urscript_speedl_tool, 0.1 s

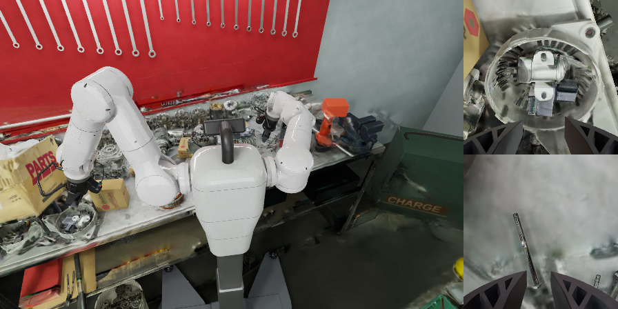R 192 903 1197, -19 98 6, 29 0 96, 18. L -588 787 651, -37 93 4, -3 3 -100, 39. Camera 958, 0 65 76, 100 0 0

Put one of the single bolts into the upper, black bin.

speedl(in_tool([-0.003, -0.002, 0.022, 0.01, 0.00, 0.03]), a=5) # right
rq_move(201) # right
speedl(in_tool([0.000, 0.000, 0.000, 0.00, 0.00, 0.00]), a=5) # left
rq_move(126) # left
